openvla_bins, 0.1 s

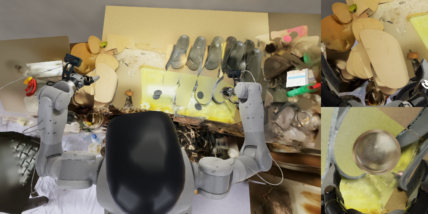R 415 -88 1170, 0 -5 100, 100 1 0, 110. L -361 -174 968, 26 -57 78, 94 34 -7, 126. Camera 1132, 0 -30 -95

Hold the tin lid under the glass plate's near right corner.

128 128 132 128 128 128 221 128 128 128 128 128 128 255
